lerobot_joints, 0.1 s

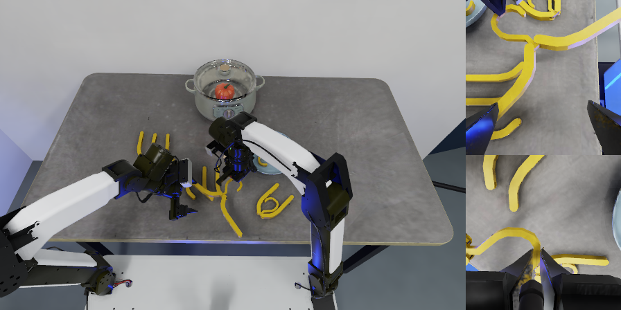R joints 41 108 95 -77 2 -3, 274 -73 113, -2 -2 -100, 72 -70 0, 5. L joints -39 73 53 -38 20 43, 206 58 131, 13 -57 -81, -99 -8 -10, 80. Camera -151 -42 852, 57 -1 -82, 0 -100 2
{"right_j1.pos": 41.0, "right_j2.pos": 107.9, "right_j3.pos": 95.3, "right_j4.pos": -77.0, "right_j5.pos": 2.0, "right_j6.pos": -3.0, "right_grip.pos": 6, "left_j1.pos": -39.1, "left_j2.pos": 73.5, "left_j3.pos": 52.6, "left_j4.pos": -38.2, "left_j5.pos": 20.1, "left_j6.pos": 43.1, "left_grip.pos": 91}

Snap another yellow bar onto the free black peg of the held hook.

{"right_j1.pos": 41.3, "right_j2.pos": 103.3, "right_j3.pos": 89.5, "right_j4.pos": -75.4, "right_j5.pos": 1.8, "right_j6.pos": 17.0, "right_grip.pos": 0, "left_j1.pos": -36.2, "left_j2.pos": 61.1, "left_j3.pos": 30.2, "left_j4.pos": -10.2, "left_j5.pos": 26.4, "left_j6.pos": 25.9, "left_grip.pos": 100}
